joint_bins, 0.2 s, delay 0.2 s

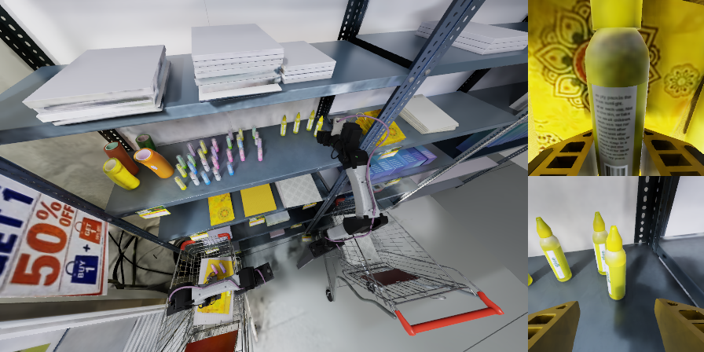R joints -14 82 109 -40 1 0, 396 -325 487, 94 -25 -24, -26 -97 0, 60. L joints 83 173 67 16 5 93, 43 494 -338, 8 -1 -100, -17 -99 0, 28. Camera -81 194 970, 56 -22 -80, -37 -93 0

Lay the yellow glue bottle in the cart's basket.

127 131 130 129 127 128 161 128 128 128 128 128 128 135
